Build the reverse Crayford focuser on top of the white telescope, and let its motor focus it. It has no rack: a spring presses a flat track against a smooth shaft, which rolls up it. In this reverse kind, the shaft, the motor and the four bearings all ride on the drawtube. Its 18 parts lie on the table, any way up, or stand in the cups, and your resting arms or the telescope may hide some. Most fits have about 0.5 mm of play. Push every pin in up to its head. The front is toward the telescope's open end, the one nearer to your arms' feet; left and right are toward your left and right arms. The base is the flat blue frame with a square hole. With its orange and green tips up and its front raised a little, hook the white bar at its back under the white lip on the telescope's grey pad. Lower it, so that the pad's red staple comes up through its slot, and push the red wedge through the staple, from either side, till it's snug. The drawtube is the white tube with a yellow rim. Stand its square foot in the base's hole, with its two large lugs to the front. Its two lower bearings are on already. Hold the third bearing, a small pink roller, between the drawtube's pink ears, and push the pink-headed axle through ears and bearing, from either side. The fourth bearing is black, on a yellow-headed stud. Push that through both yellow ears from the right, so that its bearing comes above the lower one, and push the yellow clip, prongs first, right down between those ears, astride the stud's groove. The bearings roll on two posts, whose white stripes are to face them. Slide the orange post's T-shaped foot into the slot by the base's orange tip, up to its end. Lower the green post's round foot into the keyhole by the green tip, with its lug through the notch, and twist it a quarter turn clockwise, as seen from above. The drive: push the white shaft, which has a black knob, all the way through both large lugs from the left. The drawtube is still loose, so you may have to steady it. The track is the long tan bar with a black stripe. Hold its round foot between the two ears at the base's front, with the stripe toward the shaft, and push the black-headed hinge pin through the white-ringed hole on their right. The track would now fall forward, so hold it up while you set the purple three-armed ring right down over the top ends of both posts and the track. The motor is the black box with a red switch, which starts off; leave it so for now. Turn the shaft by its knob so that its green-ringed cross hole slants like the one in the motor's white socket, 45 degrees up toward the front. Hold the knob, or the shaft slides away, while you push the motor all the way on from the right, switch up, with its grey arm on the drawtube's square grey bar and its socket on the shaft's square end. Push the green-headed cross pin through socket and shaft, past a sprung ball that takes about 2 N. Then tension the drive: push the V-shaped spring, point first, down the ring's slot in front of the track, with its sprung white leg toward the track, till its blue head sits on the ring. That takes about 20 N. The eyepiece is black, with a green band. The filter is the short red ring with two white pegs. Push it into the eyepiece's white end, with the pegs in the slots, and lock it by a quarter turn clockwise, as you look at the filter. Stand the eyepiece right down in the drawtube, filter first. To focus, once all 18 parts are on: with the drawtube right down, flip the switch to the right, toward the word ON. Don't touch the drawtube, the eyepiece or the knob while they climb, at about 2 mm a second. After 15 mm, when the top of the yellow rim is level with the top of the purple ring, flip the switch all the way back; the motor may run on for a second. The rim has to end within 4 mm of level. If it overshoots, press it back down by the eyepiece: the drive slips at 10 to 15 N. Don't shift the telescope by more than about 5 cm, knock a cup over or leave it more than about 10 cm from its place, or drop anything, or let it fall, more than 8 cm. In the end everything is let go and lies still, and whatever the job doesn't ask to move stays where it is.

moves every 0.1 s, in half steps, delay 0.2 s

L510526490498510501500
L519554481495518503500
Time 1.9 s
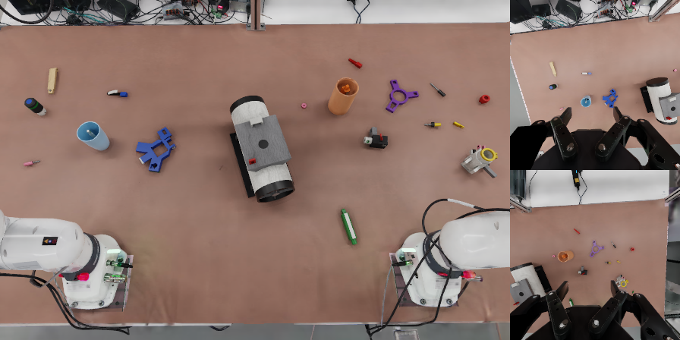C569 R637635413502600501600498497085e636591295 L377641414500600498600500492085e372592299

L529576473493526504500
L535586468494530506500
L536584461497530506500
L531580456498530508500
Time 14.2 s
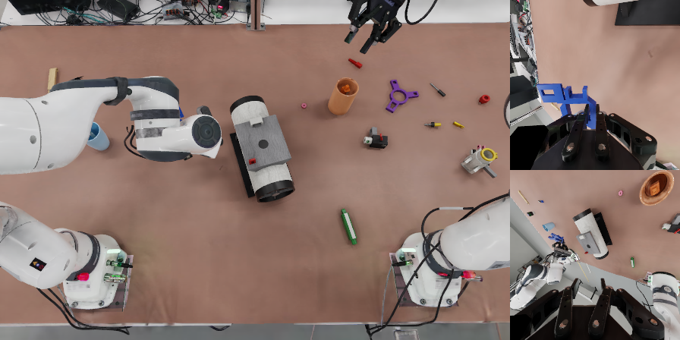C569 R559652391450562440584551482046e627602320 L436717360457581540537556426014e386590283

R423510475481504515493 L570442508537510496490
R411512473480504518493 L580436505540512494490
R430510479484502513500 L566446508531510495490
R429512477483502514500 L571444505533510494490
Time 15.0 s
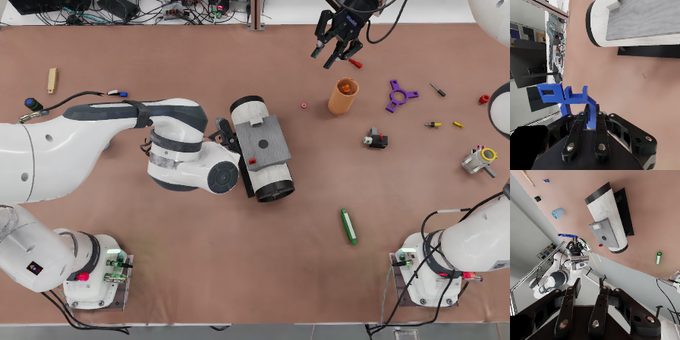C569 R539657384443545432577559474039e623605324 L451706357464570562533572438014e386589278

R426508472480504518500 L575446505533512485490
R414510467478504519500 L584442505536516483490
R434508474483502514500 L570450503528512485490
R432510471482502517500 L573450501527512483490
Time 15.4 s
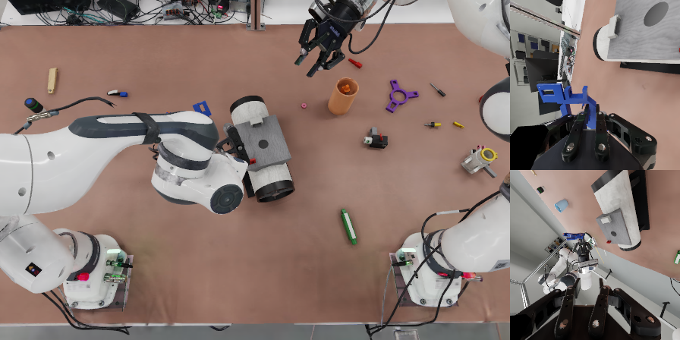C569 R527659379439533428572562468039e621607327 L460700356473562574533578447014e386589276

R427508469481502519500 L577446504529514482490
R418510462477504521500 L586442504532516479490
R437508470484502517500 L572452502526514481490
R461506482490502512500 L581450499529516478490
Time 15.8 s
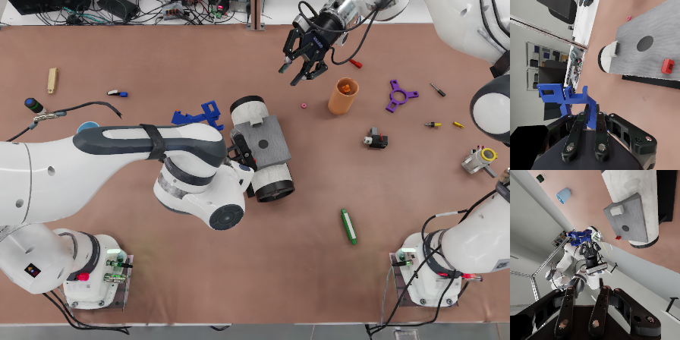C569 R518661375438523425568563463039e618610329 L467696355480556580534581452014e386589275

R482498496496502509500 L593444500532520471490
R493490504499504507500 L584450500527518474490
R496488505501504506500 L593450496527522470490
R496488505500504504500 L601448498529526466490
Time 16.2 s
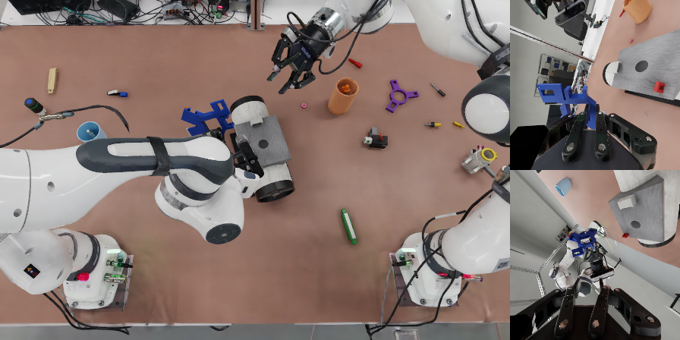C569 R513663371437516424566564460039e616612330 L475691354491547588538583459014e386589274

R497492504 L613446499528532460490
R500494500 L615452495527534458490
R502496499 L614460496522536456490
R501496497 L609468496520538457490
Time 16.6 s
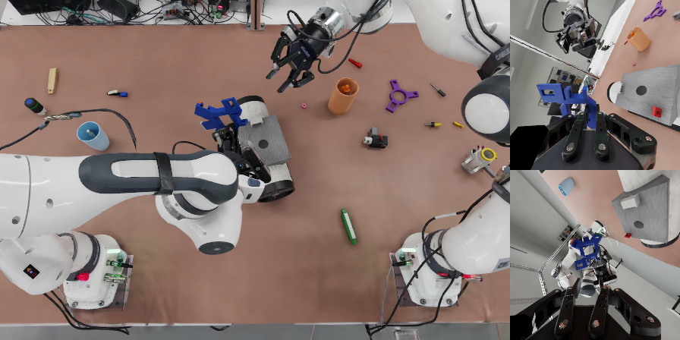C569 R512662372436515424564565459039e616612330 L488682354510532594547582467014e387590274

R501498497 L587484497512530467490
R500498496 L580492500508528468490
R502498495 L575494505505526470490
R502500495 L575494509505526470490
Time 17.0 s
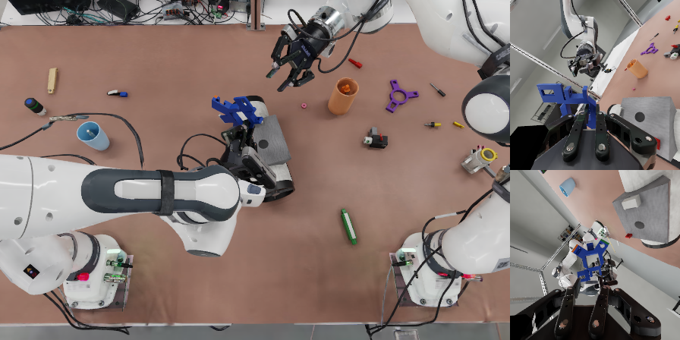C569 R512662372436515425563565459039e616612330 L497677353528519594554578468014e387590274

L564500509501520477490
L559502509500520479490
L557502508499520480490
L557500508499520480490
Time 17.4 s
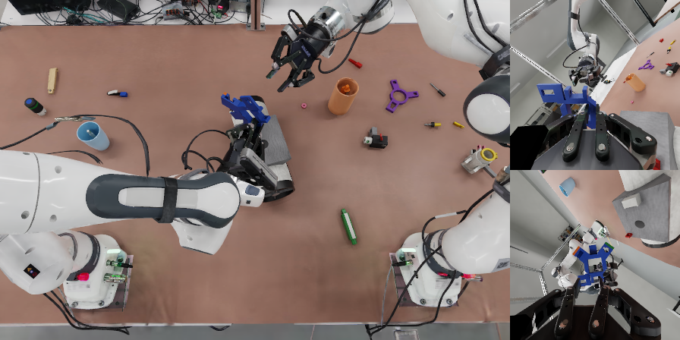C569 R512662372436515425564565459039e617611330 L502675354537513592558574466014e388590275

L553502510499518480490
L552502508497518481490
L552504508498518483490
L549504508498516483490
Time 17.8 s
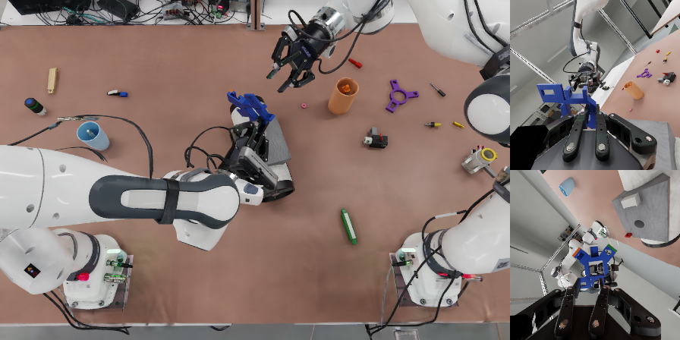C569 R512662371436515425564565458039e617611330 L506674354544508590561571464014e388590277

L544506506497512486490
L540508503496510488490
L538506503495508491490
L536506503495508491490
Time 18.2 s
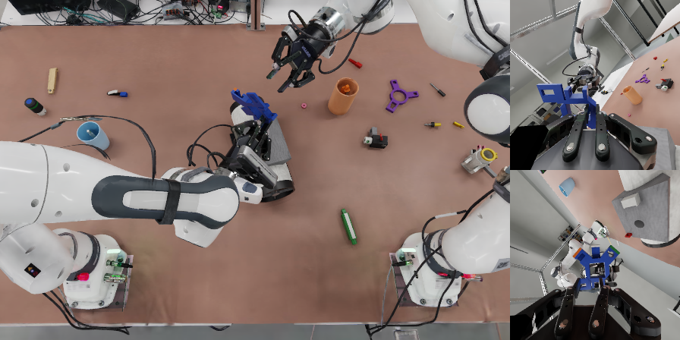C569 R512662371436515425564565458039e617611330 L508673355548506588562568462014e389590278

L536504503495508491490
L536504503496508493490
L534506504497506495490
L528506505498504496490
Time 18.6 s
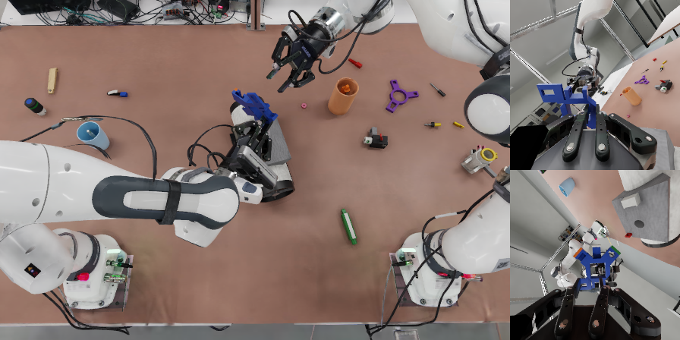C569 R512662371436515425564565458039e617611330 L508673355549505587563567461014e389590278

L520506503
L511502499
L504498495
L499494494
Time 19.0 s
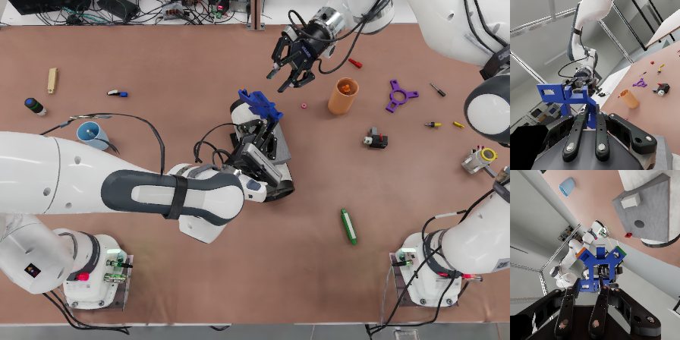C569 R512662371436515425564565458039e617611330 L512675356550506586563566459014e391591281

L496492493
L494492497
L493492499
L491492500
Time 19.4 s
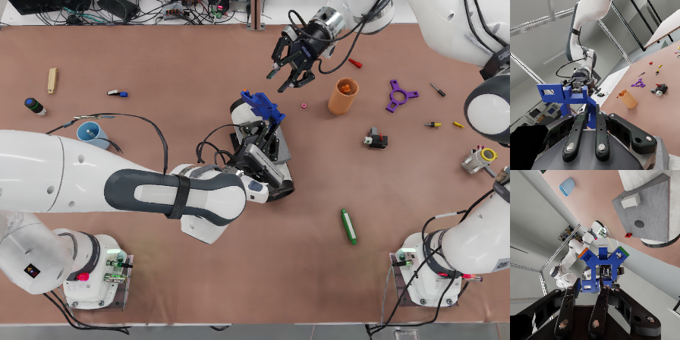C569 R512662371436515425564565458039e617611330 L513675355551506586563565458014e392591282

L491494500
L491496500
L493496499
L493496499
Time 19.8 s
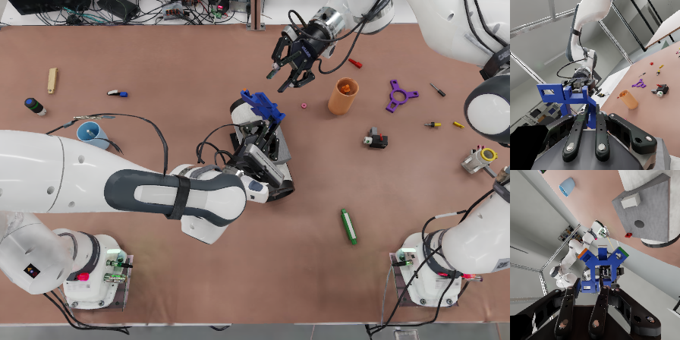C569 R512662371436515425564565458039e617611330 L513675356551505586563566459014e392591282

L492496498
R485506485499500503500 L492496498
R473510471 L495496498
R467514459 L496496497
R469514460
R473512462
R479508468
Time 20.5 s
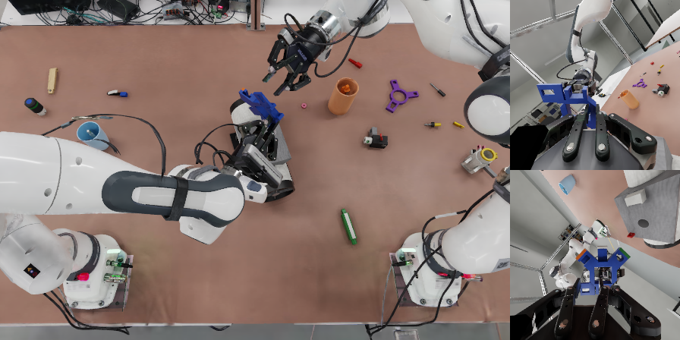C569 R509663369436514425563566459039e616611329 L512674355551505586563566459014e392591281

R482504471500504500500
R486502474
R489502474
R489502474
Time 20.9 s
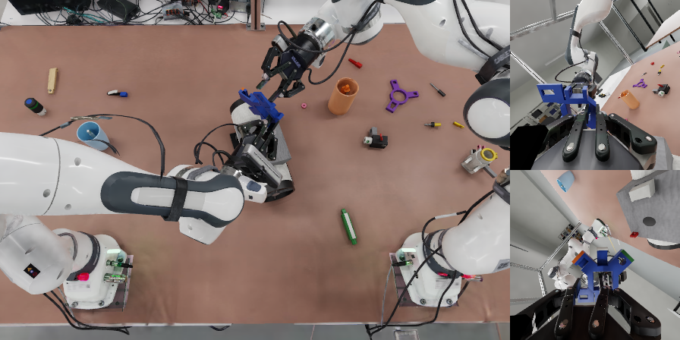C569 R505664365436513424563566458039e615610328 L512674355551504586563566459014e391591281

R487504475
R489504479
R491504482
R495502487
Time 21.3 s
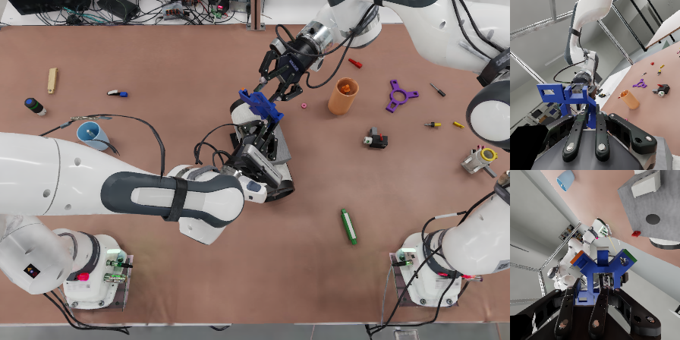C569 R504664363435513425562566458039e615609327 L512674355551504586563566459014e391591281

R497500490
R498500492
R498500492
R498500492
R500500496
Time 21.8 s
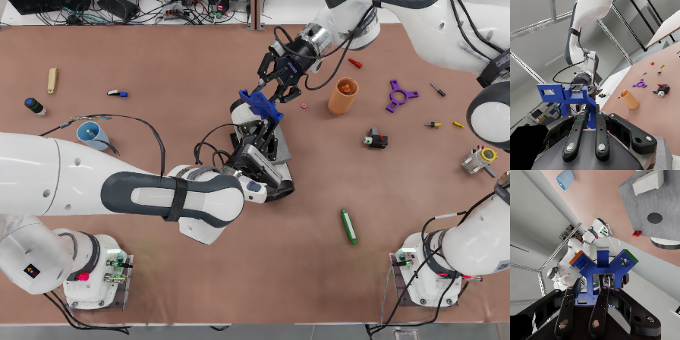C569 R503665361435513425562566458039e615609326 L512674355551504586563566459014e391591281

R501502497
hold
hold
hold
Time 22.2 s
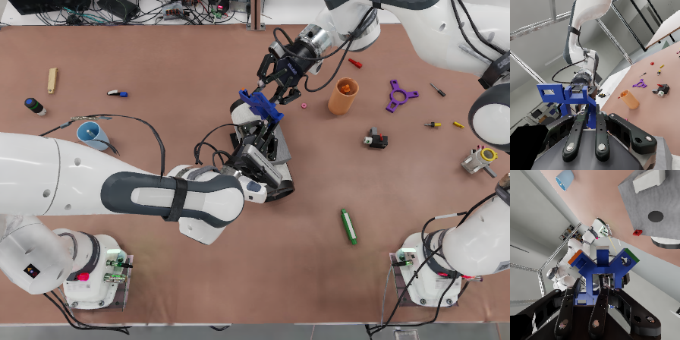C569 R503665360435513425562566458039e615608325 L512674355551505586563566459014e391591281

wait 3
R496496497
R494494497
R494494497
R496496497
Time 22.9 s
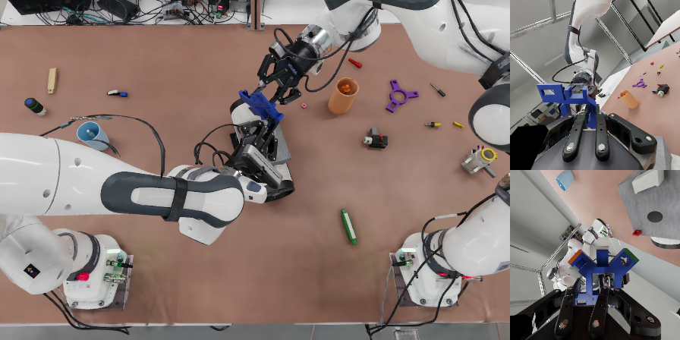C569 R503665360435513425562566458039e614608325 L512674355551505586563566459014e391591281

R497496499
hold
hold
hold
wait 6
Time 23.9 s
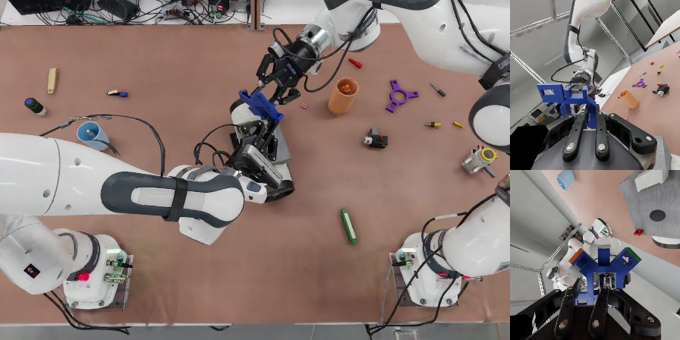C569 R502664360435514425562566458039e614608325 L512674355551505586563566459014e391591281

R500500500500498500461
R500500500500498500461
R500500500500498500462
R501500502500500500476
R501500502500500500486
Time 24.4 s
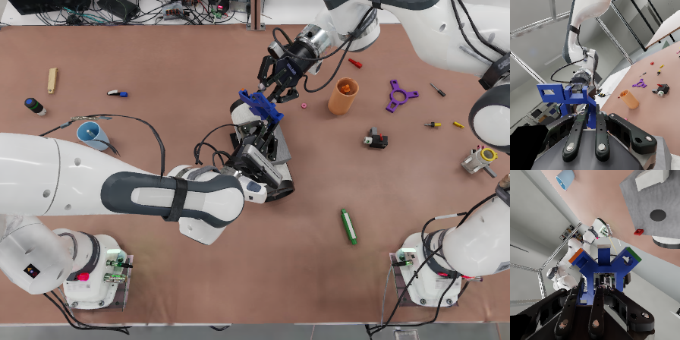C569 R502664360435513425562566458019e614608325 L512674355551505586563566459014e391591281

R501500502500500500486
R501500502500500500486
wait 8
L499500498500500500514
L496498497500500500514
L496498497500500500514
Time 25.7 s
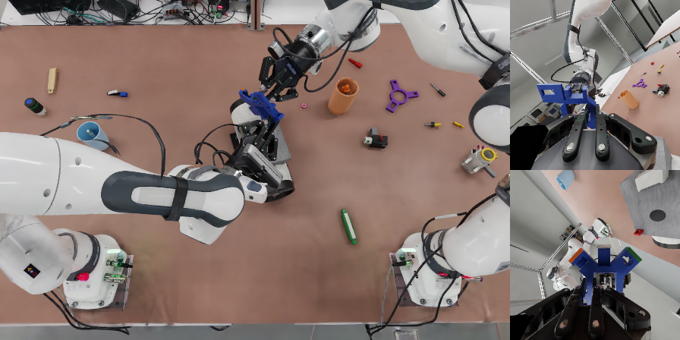C569 R502664360435513425562566458015e614608325 L512674355551505586563566459014e391591281

L496498497500500500507
L490500490
L484500483
L477500474
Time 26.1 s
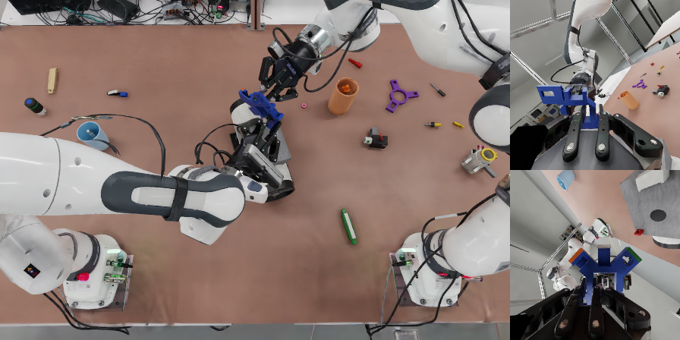C569 R502664360435513425562566458015e614608325 L513673355551505586564565459027e391591281

L471498468
L469496471
L467492472
L465492469
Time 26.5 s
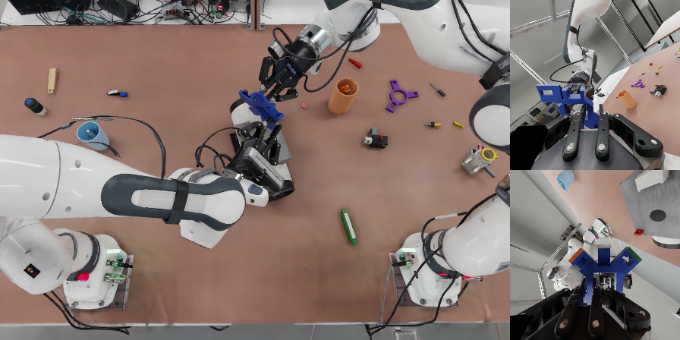C569 R502664360435514425562566458015e614608325 L513674353550506586564565458027e391591281

L464490467
L463488465
L463488465
L463484470
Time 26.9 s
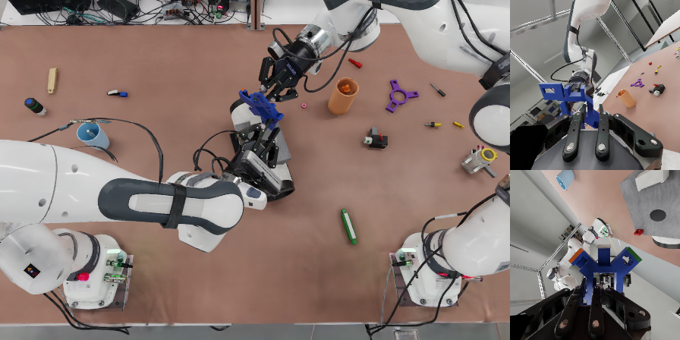C569 R502664360435514425562566458015e614608325 L512675350550507586564565458027e390590279

L465484478
L468484483
L471484488
L474486489
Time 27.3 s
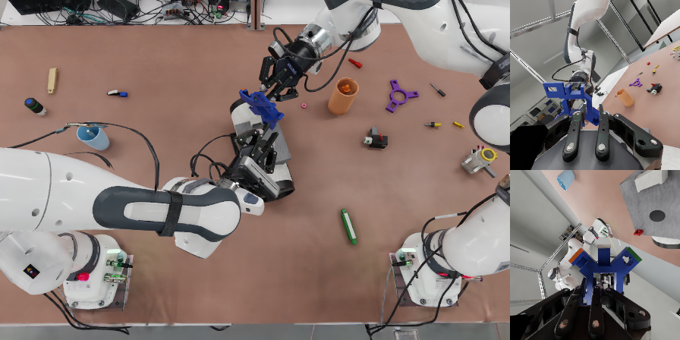C569 R502664360435514426562566458015e615608325 L510675348551507586563565458027e389590277

L474486489
L476486490
L482486492
L487490498
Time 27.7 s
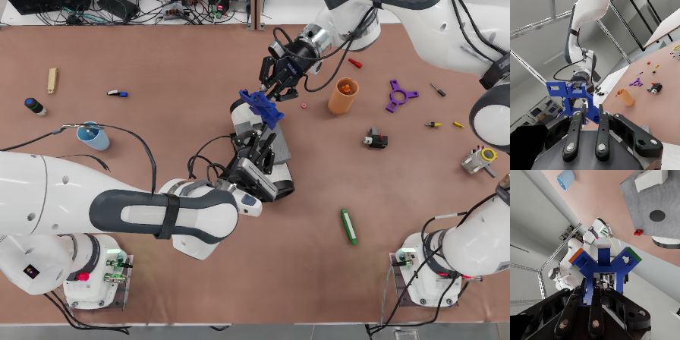C569 R502664360435514426562566458014e615608325 L508674347550506586563566459027e388590275

L495496503
L500502504
L505506504
L506508503
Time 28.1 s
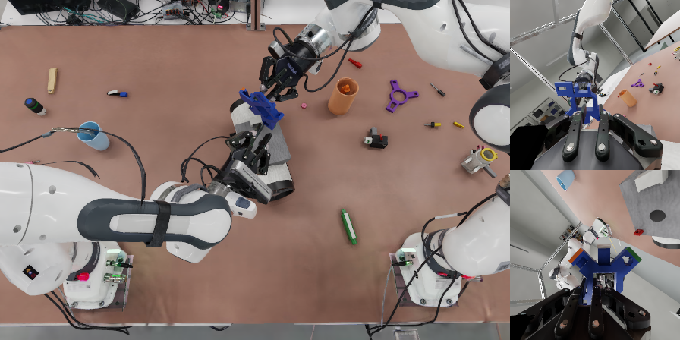C569 R502664360435514426562566458014e614608325 L506672346550504586563566460027e385589272

L507506501
L509506500
L509506500
L509504500
L507504501
L507504501
R501472502511496492490 L498522492492500511500
R499442503521492484490 L487540484485498524500
R501438502524492481490 L484540483485498526500
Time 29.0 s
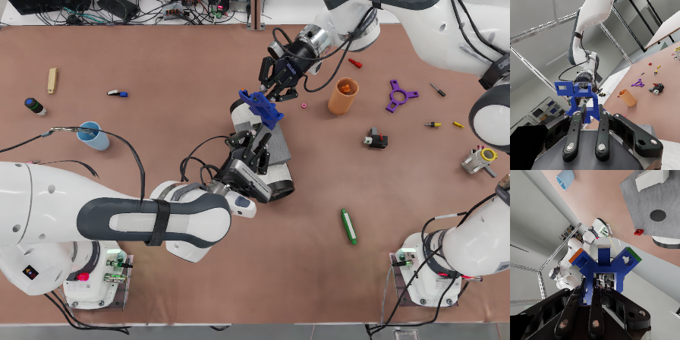C569 R502664360435514425562566458014e614608325 L506673346551505586563566459027e385589272

R502428499531492477490 L477546478484496534500
R505430497537490471490 L468552474482496539500
R507452496529492478490 L473536478489498531500
R506464499531492477490 L470538478489500531500
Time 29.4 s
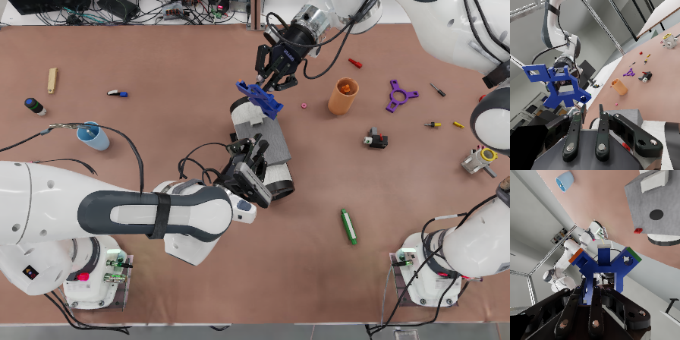C569 R501655361440527424569564468014e613607323 L504682343548521585555569452027e385589272

R507480501531492477490 L466546475487498532500
R509490504527494479490 L464544476488498529500
R506498503530492479490 L463554472487498532500
R506506503531492477490 L457566471487500534500
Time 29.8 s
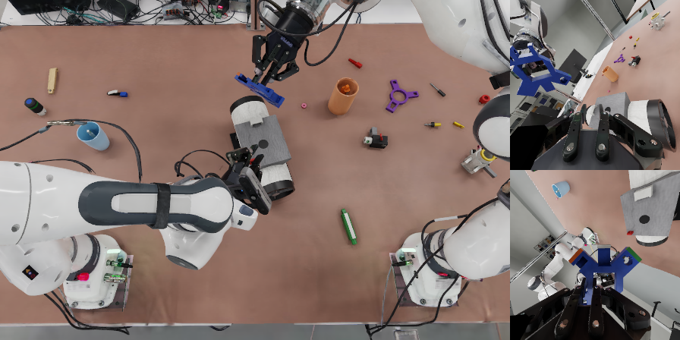C569 R501649360448544427578560480014e612605320 L501691339542536583545572446027e385589272

R505510504529492478490 L460566472487500534500
R502520504529492478490 L460576472485500535500
R502532504531490477490 L459582470483498536500
R500536504528492480490 L464578471484498534500
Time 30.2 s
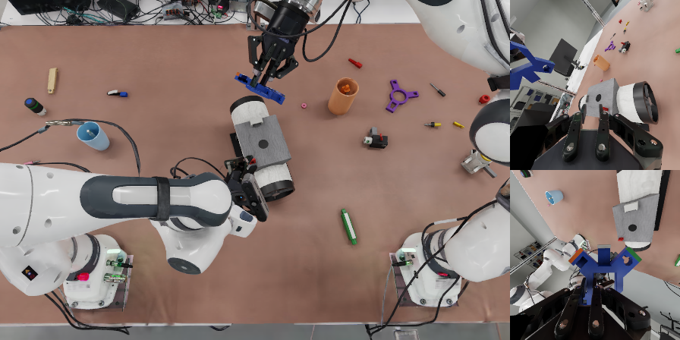C569 R501650360458561433585551493014e609605318 L496700333535549580534573440027e386589273

R497552504530492479490 L463584470483498536500
R496568505533492478490 L464588467481500540500
R496564505530492479490 L470574473484500534500
R496574500528492480490 L473568476484500534500
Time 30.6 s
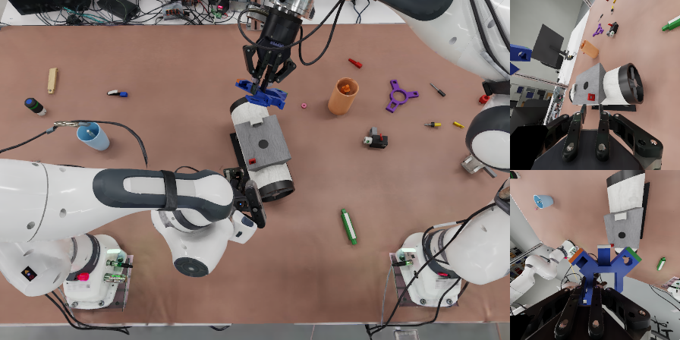C569 R501656359468573439590543503014e607605317 L492710329526560575524571434027e389590276

R496584497528492480490 L475564475484500534500
R501586497529494482490 L478558476485500535500
R502592492527494483490 L479556477485500535500
R507596487527494483490 L481554478483498536500
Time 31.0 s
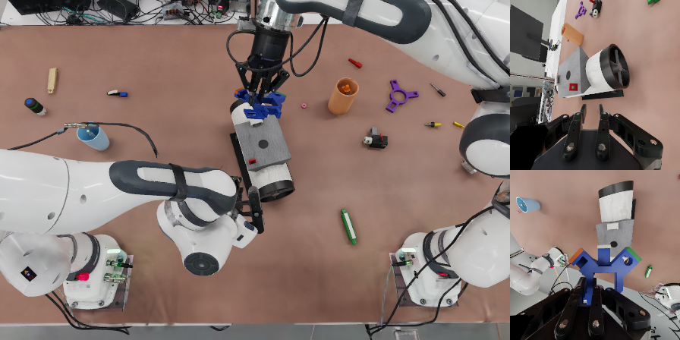C569 R499668359480584450594530514014e603606315 L487722324514572568513567426027e393591280

R511592487525494484490 L482552480485498535500
R515592485525494484490 L488536486490500528500
R517590484525492484490 L494522492496500518500
R519584485524494485490 L495508496499502512500
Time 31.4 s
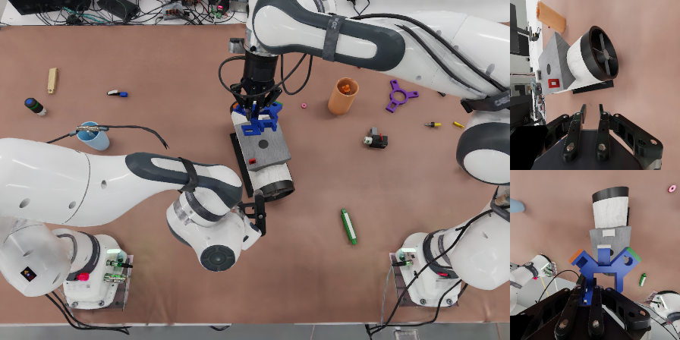C569 R498680357488590458596522519014e601606313 L484728322504578562505562422027e397593284

R518580483522494486490 L494500497502502508500
R517572486521494489490 L495494498502502508500
R517568489519494490490 L493494499502502508500
R516546496515496494490 L496494500503500505500
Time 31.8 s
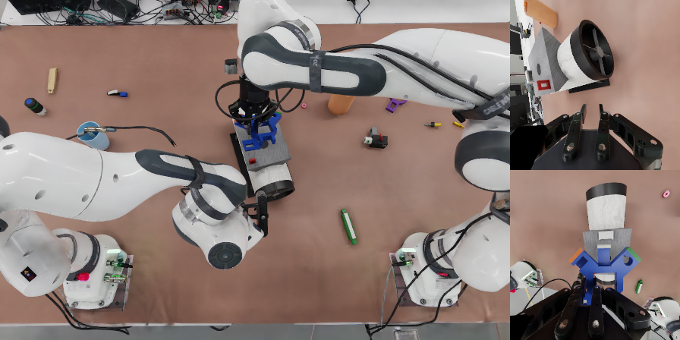C569 R498695353497594467597511524014e598606311 L484731321501580560503560420027e400594287

R516542496513496495490 L496496502
R515538499513496495490
R515538499512496493490
R513530500511496494490
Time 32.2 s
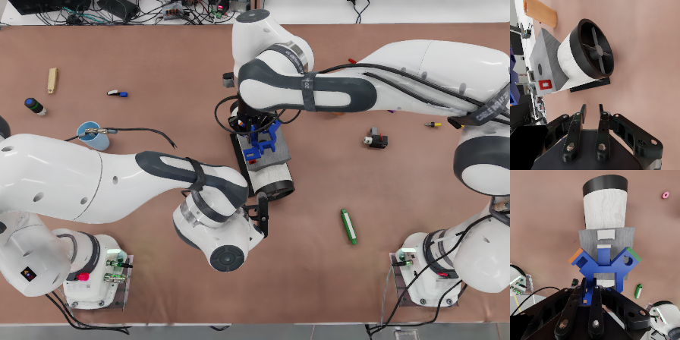C569 R498701351500596471596507525014e597606310 L484730321499579561501561421027e400594287

R512526501510496497490
R511524503510496497490
R514524504510498497490
R513524502510498497490
